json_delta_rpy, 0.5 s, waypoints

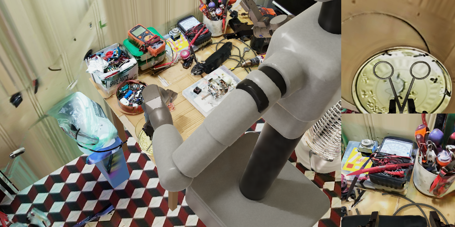R 468 -232 159, 80 12 -58, 15 -99 1, 70. L 319 310 24, 0 0 -100, -93 -38 0, 16. Camera -252 703 1239, 43 -35 -83, -63 -77 1

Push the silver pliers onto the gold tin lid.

{"left": {"position": {"x": 0.8, "y": -0.7, "z": -3.0}, "rotation": {"roll": -0.1, "pitch": -0.5, "yaw": -0.5}, "grip": 0.48}}
